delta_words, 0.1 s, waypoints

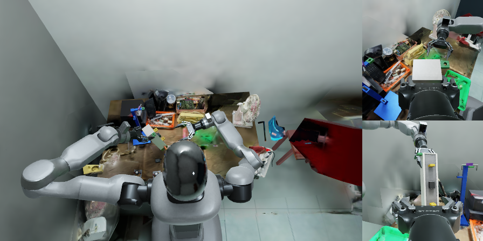R -58 1256 611, -94 11 -33, -33 1 94, 92. L -209 1175 577, 60 70 40, 58 -4 -81, 65. Camera 1502, -2 87 49, 100 2 0

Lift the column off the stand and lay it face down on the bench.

R left 12 down 1 away 6 ccw 2 tipleft 1 close 1 L right 11 up 6 tipaway 2 cw 5 tipright 1 close 41
